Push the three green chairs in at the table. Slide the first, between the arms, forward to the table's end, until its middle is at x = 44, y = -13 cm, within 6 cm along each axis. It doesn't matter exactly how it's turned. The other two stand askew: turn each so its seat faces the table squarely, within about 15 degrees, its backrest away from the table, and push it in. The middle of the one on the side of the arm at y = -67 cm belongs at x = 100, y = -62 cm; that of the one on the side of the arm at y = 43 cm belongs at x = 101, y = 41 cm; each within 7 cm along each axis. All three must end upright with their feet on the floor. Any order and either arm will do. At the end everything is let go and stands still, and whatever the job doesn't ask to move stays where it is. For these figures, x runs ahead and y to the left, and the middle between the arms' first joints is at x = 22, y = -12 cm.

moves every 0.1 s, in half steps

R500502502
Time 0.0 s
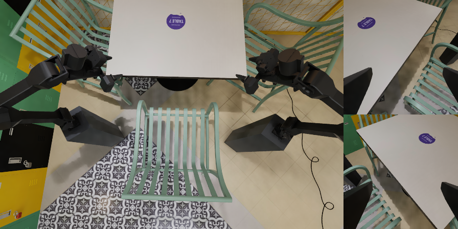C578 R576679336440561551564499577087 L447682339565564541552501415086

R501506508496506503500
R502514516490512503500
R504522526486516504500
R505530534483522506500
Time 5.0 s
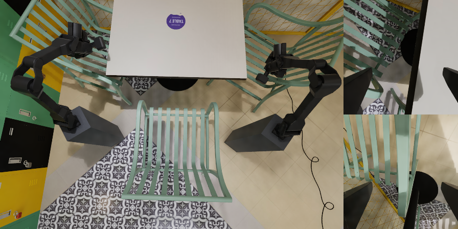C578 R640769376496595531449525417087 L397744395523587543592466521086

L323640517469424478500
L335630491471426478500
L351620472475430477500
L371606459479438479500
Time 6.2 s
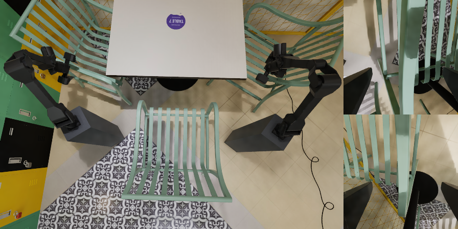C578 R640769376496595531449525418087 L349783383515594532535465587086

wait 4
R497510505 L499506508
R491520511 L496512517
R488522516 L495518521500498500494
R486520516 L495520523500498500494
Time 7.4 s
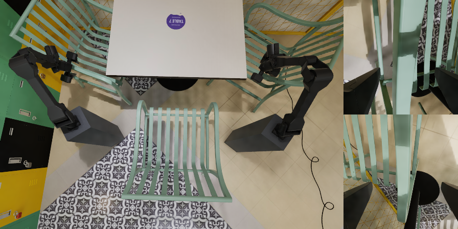C578 R636777380496595530449524417087 L349790389515594532534465587063

R488524514 L503526510500500502487
R488522516 L503526510500502500494
R488522516 L504524512500502500489
R488522516 L503524510
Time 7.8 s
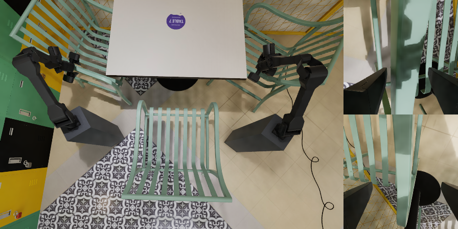C578 R634782383496595530449524417087 L349795391514594532535465587046

R488522516 L508514511
R488522514500502500500 L510504515
R490522514 L512500514
R490522516500500500500 L510500515
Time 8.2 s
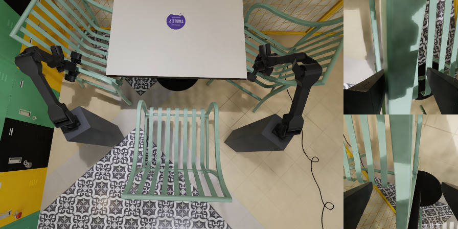C578 R631787385497595530448524418087 L351797393513594531535466588046

R490524514500498500488 L513498518
R492526513500498500488 L515498520
R497528510500498500490 L515496524
R497526510500498500493 L516494528
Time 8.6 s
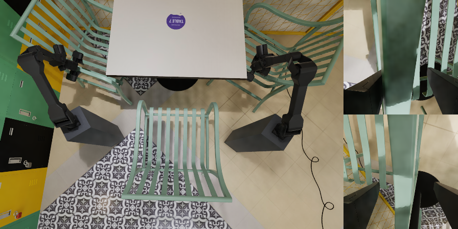C578 R630792388496595530449524417065 L352798394513595528534469589048

R501526510500500500487 L518494530504500499500
R503526510502502500495 L519492534
R503526508502502500489 L521490533504498499500
R503526508 L523488535
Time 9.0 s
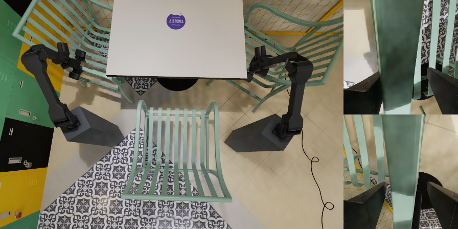C578 R631798389496595530448524418047 L356799397513595527533470589048

R500516498500500500495 L521488535506496499500
R497506490 L521488535506496499500
R492502483 L521488537506496499500
R492498485 L521488537506496501500
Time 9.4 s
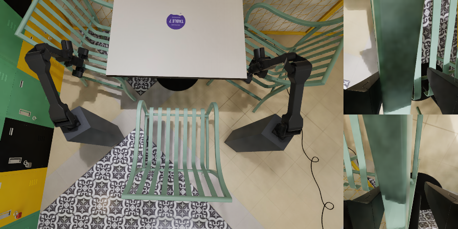C578 R630799387497595530448524418045 L360799401512595528531470590048

R492500485500498500500 L521488535506496501500
R489502481 L521488535506496499500
R488502475 L523488537506496499500
R486500474 L523488537504496499500
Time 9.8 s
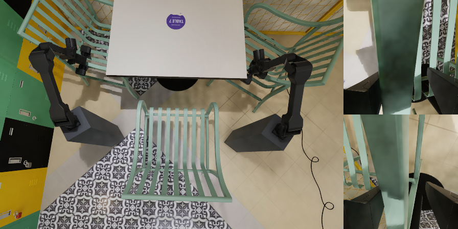C578 R630798385498595532448527419047 L364800405511595528528470591048

R484502470498496502500 L523486537506496499500
R483504466498494500500 L521486535506496499500
R485504464498492500500 L521486535506494501500
R489502463498492500500 L521484537506494501500
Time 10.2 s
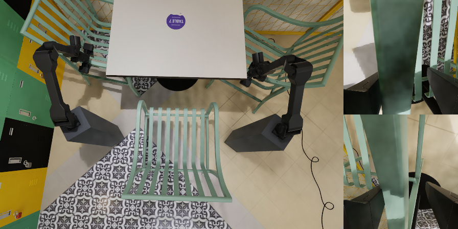C578 R628798381497594533450528418047 L368800408509596528525471592048

R491504463498492502500 L522484539506496501500
R492504461498492502500 L522486539506496499500
R492506459496492501500 L521486537506494499500
R492506461496492501500 L521484537506494499500
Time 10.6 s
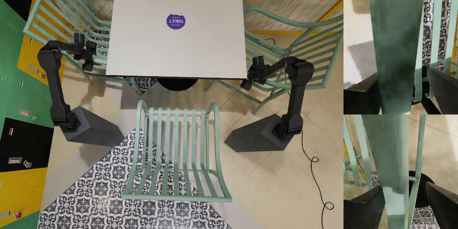C578 R627797376495594534453528416047 L373800413508596528522471593048

R492506461496492501500 L521484537506496501500
R494506458496492501500 L523484537506496501500
R494506456496492501500 L521484537506494499500
R494506458496494501500 L521484537508494499500
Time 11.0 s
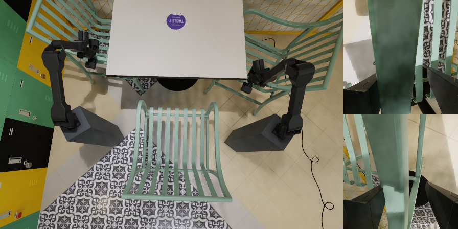C578 R626797371494594534456528415047 L376800416506596528519471594048

R494506458496494501500 L521484537508494499500
R494506456496492501500 L521484535506496499500
R494506454496492499500 L523484537506496499500
R496508458496494499500 L523484535506494499500
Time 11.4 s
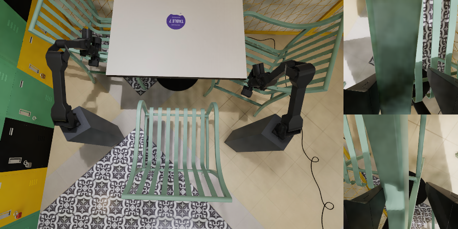C578 R625797365493594535460529413047 L381801420505596529516471594048

R496508458494494501500 L521484535506494501500
R496506456494492501500 L521486535506494501500
R496508454494492501500 L521484535506494499500
R494506454496494501500 L523484535506494499500
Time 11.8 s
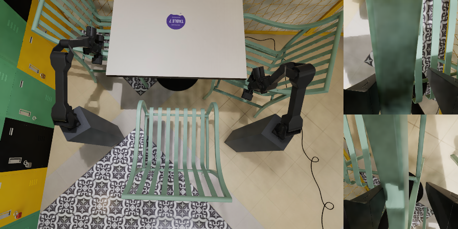C578 R624797360491593534463529412048 L385801424503596529512471595048

R496508454496494501500 L523482537506494499500
R496508454494494501500 L521484535506494499500
R496508454494494499500 L521484535506496499500
R496508454494492499500 L523482535506496499500
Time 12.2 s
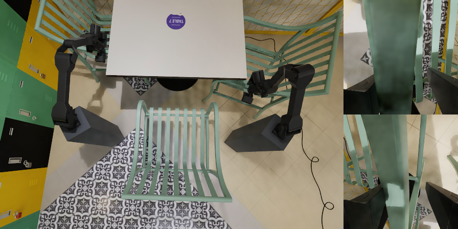C578 R624797354491593535466530411048 L389801428502596529510471595047

R497506452494492501500 L521482535506494499500
R497506452494494501500 L521482535506492499500
R501506478496498501513 L508480517506496499513
R506504499496502499514 L500482498506498499513
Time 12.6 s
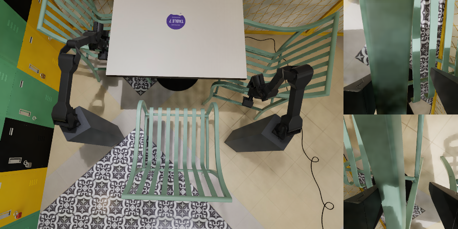C578 R623798348489594531469527409060 L392799432501595532506468595059

R507496509496504499519 L492480489506500499520
R508484515498504500512 L493488479502500500512
R503478508500502500518 L495484478500500500517
R500474502502500500509 L498480482500500500508
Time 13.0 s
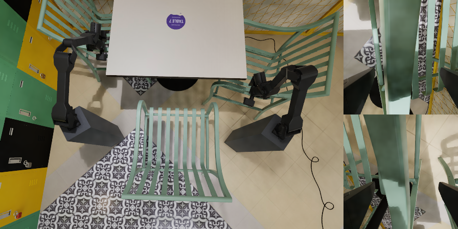C578 R624795349490595529467524409084 L391795429501594534505466594083

R497472496500498500506 L498476486500500500506
R499474494 L498474488
R497474492 L498474488
R497472492 L501474490
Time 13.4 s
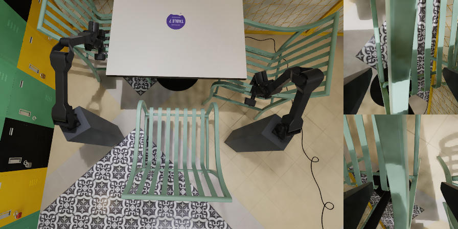C578 R624790348490595529468524409085 L390790427501594534505466594086

R497472494502498500500 L500474488
R499476494 L499476490
R499474494 L498476488
R497472492500498500500 L501474490
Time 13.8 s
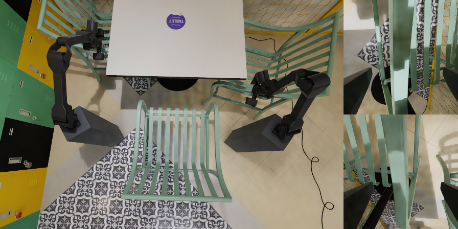C578 R623784347489595529468525408085 L390785425502594534506466594086

R497472492 L500474488
R497476492500496500500 L501476490
R499486496 L501488494
R500494500 L502496498
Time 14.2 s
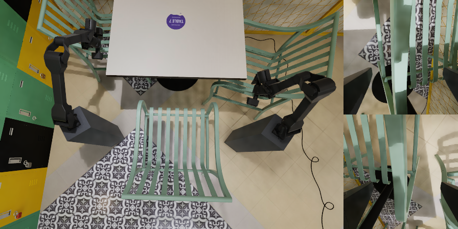C578 R623781346489595529470525408085 L390781423502594534506466594086

hold
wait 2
R502498502
R509494505502498498500
R520488511503496495500
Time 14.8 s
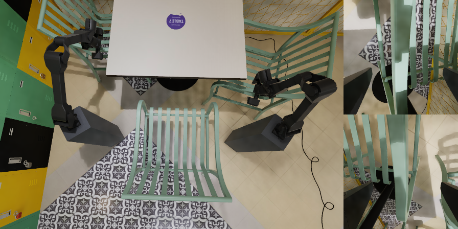C578 R624780346489595530471525408085 L390781423502594534506466594086

R532482514505494495500
R541472520509492493500
R551468519509490491500
R561464516508490487500
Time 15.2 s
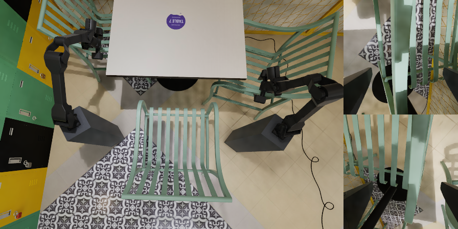C578 R633774350493594534477532408085 L390781423502594534506466594086

R569460515510490484500
R576458512512488482500
R584456506509486481500
R589452500509486479500
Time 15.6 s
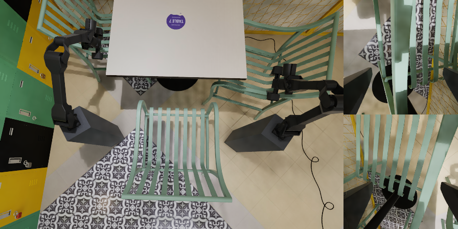C578 R649765352501591540490540409085 L390781423502594534506466594086

R590450491509486477500
R593450483507486475500
R591450475504486471500
R590452467502488471500
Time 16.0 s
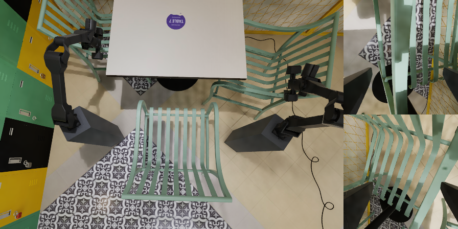C578 R667755349512588545506545411085 L390781423502594534506466594086

R586452462502488471500
R580456454498488470500
R572456450496490470500
R565460446494490471500
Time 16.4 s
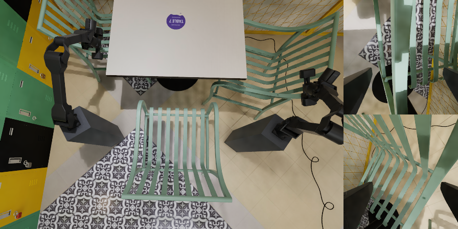C578 R683746340526585546522541411085 L390781423502594534506466594086

R559464445494492473500
R551468446492492475500
R541472450491494477500
R534476453491494481500
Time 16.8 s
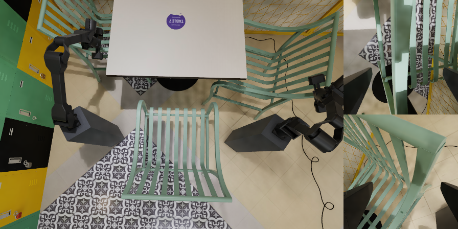C578 R693740329538582543533532411085 L390781423502594534506466594086

R527480460492494483500
R519484465492496487500
R513488476495498491500
R508494487497498494500
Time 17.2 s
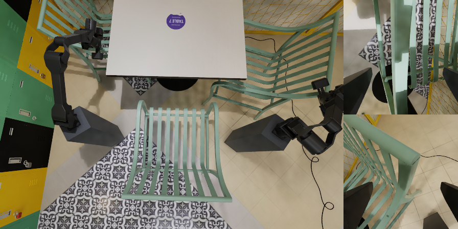C578 R696737323544580540537525411085 L390781423502594534506466594086

R503498495
hold
hold
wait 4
L500476500
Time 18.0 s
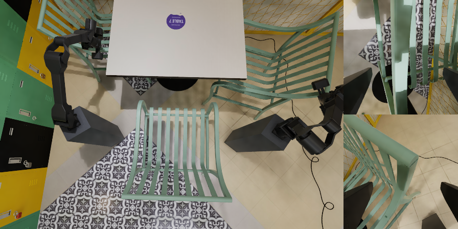C578 R697737323544580540538524411085 L390780423502594534506466594086

L501418492
L499352478
L500308454
L497306434
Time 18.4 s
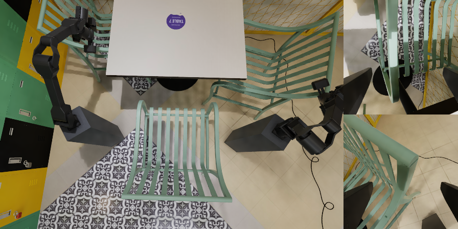C578 R697737323544580540538524411085 L390750418502594534506465594086

L494338428
L494398444
L498460474
L499496494
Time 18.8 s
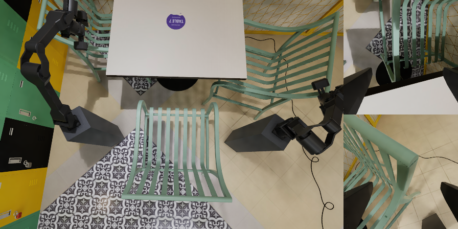C578 R697737323544580540538524411085 L390731410502594534506465594086

L500504498
hold
hold
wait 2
L506500501500502502500
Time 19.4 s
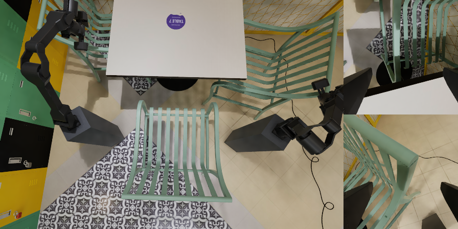C578 R697737323544580540538524411085 L390732410502594534506466594086

L522500501500508502500
L546500500503518504500
L574500498505526505500
L598500494505534505500
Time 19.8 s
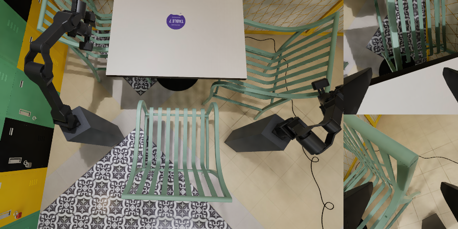C578 R697737323544580540538524411085 L401732409504593536519464591086

L619500487507542507500
L640498476509550509500
L658500464509556509500
L672500446512560510500
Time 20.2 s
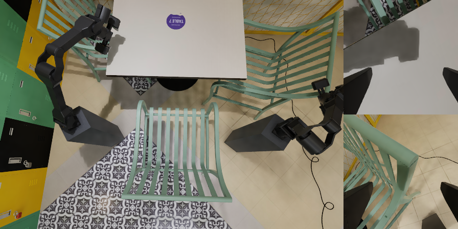C578 R697737323544580540538524411085 L430732403512592538552461576086

L682498426514564510500
L693498404515568508500
L692500382515570508500
L692498356519574507500
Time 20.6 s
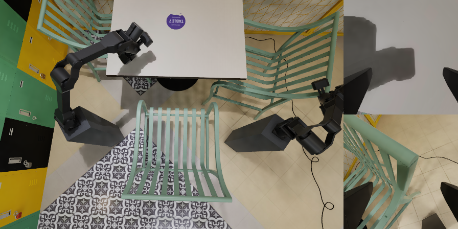C578 R697737323544580540538524411085 L468732382526589538583459538086

L684498331519576507500
L671498308521578505500
L656498288521578505500
L636498271523576503500
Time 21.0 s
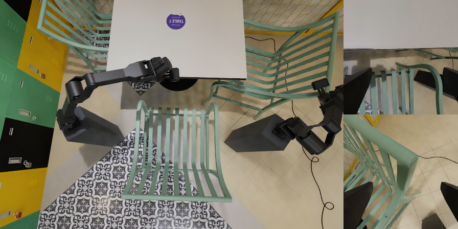C578 R697737323544580540538524411085 L502732342543585531590460483086

L613498256522576501500
L588500245522574499500
L563498243522572497500
L539498244522570495500
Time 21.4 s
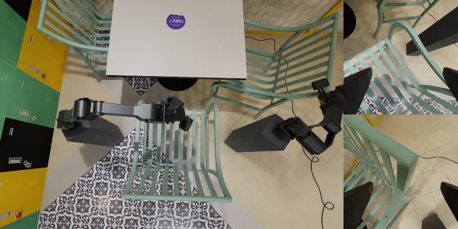C578 R697737323544580540538524411085 L518732291557581517568466435086

L513498250519566493500
L492496259517562494500
L477498275517558494500
L464498297517554492500
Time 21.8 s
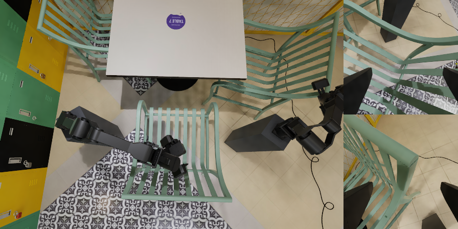C578 R697737323544580540538524411085 L515731243564577499532473409086

L452500319513548492500
L450498343511540492500
L451496369509534493500
L455500397507528493500
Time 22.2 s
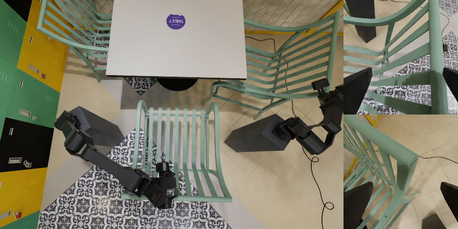C578 R697737323544580540538524411085 L505731213566574486504478402086

L468500430505520495500
L482502460504510497500
L494500487
hold
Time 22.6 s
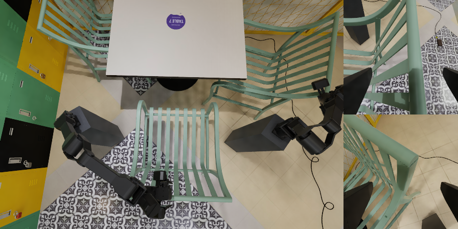C578 R697737323544580540538524411085 L502731205566573483496480402086

hold
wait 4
R506510503 L507506495
R511520507 L515512490
R515524506500502500495 L517514490
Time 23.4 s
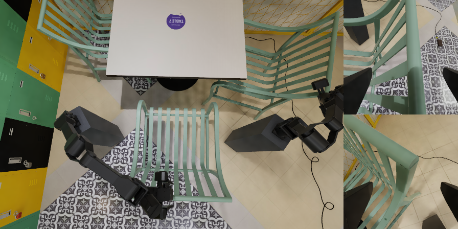C578 R698739324544580540538524411084 L504733204566573483497480402086

R515524508500502500495 L515514490
R514524510500502500492 L513518490500500500493
R514524510 L515518492500500500493
R514524510500500500483 L513520492500500500493
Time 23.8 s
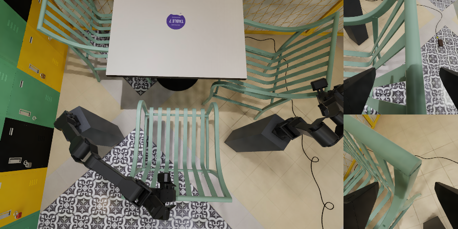C578 R701744326544580540537524410068 L506737203566573483497481402077

R514524510500500500490 L513518494500500500495
R514524512500500500495 L511520492
R512524510500500500507 L511520494
R508516513 L509518495498500498500
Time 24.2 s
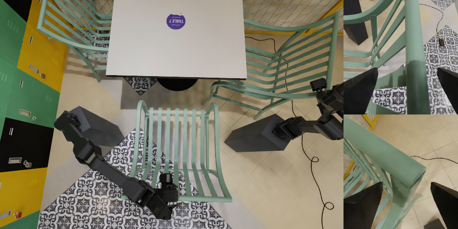C578 R703748328545580540537524410060 L509741202566573483497481402072

R506512513 L510518497
R502504516 L506510503
R501500518 L503504508
R499498520 L502502512
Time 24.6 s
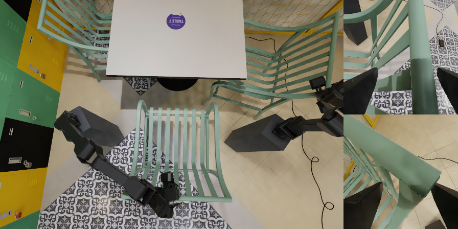C578 R704749331544580540537524410060 L510743203566573483497480402072

R499498520 L500498514
R501498520 L500500514
R501498520 L500500514
R499498520 L500500514
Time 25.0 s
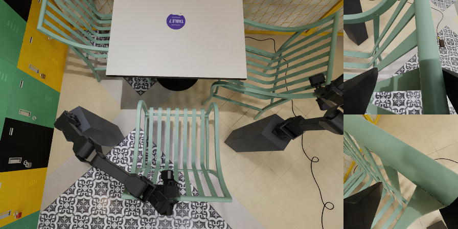C578 R704749335545580539537523410061 L510743205566573482496479402072

R499498520 L500498514
R499496522 L500500516
R498494527 L501498520
R497494533502494502500 L502502526
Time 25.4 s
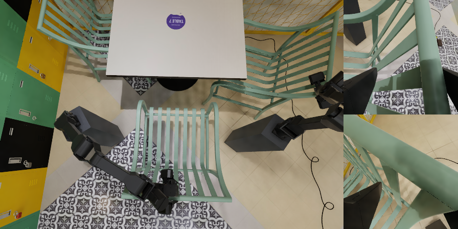C578 R704750337546581536534521408063 L509743206566572480495478403074

R495492537502494500500 L504502532
R496492543504494499500 L505500536
R496492543504496499500 L506502540
R496492541504496499500 L506500542504496501495
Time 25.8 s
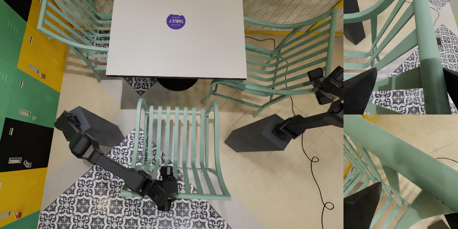C578 R703750342545582536536521409063 L508742209565573478493477403074

R496490543504494499500 L508502543504496501495
R496490543506494499500 L508500545
R498490541506496499500 L508500545502494500500
R498490541504496499500 L508500543
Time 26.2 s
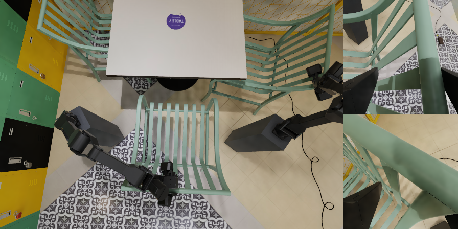C578 R703750347544582537537521410063 L508742214565573479493478403071

R498490543504494499500 L506502544
R498488543504494497500 L508502543
R496488543506494497500 L508502545
R496490543504496499500 L506502546
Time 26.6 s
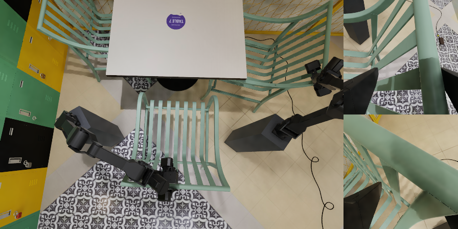C578 R702751354543582537539520410063 L508742219565573478493478403071

R498490543504496499500 L506502544
R498488541504496499500 L506502544
R496488543506494499500 L506502544
R496488543506494497500 L506502544
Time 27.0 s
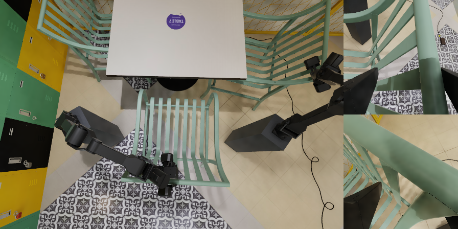C578 R702751359543582538540520411063 L508742224565573479493477403071

R496488543506494497500 L506502544
R496488543504494499500 L506502544
R498488543504494499500 L506502546
R496488545504494499500 L506502544
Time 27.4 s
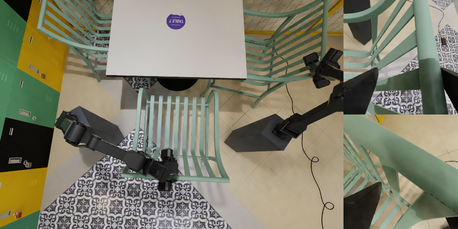C578 R702751365542582538542520411063 L509742229565573478493477403071

R498486543506496499500 L506502544502498500500
R496488543506496499500 L506502544
R496488543506494499500 L504502544
R498486543504494499500 L504502544
